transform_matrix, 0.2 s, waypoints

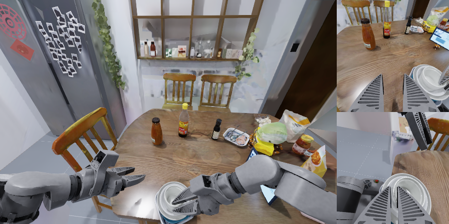R 282 -2 102, 5 69 -72, 99 5 11, 16. L 379 156 156, 57 -48 -66, -58 -81 9, 54. Base. Camera 50 27 671, 84 0 -54, 0 -100 0
right matrix: -0.115 0.992 0.048 0.282 0.723 0.051 0.689 -0.002 0.681 0.114 -0.723 0.102; gripper: 0.016
left matrix: 0.584 -0.576 0.572 0.379 -0.331 -0.812 -0.481 0.156 0.741 0.092 -0.665 0.156; gripper: 0.054
base: 0.000 0.000 0.000

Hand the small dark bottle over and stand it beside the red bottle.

right matrix: -0.117 0.992 0.046 0.281 0.723 0.053 0.689 -0.001 0.681 0.114 -0.723 0.105; gripper: 0.022
left gripper: 0.056
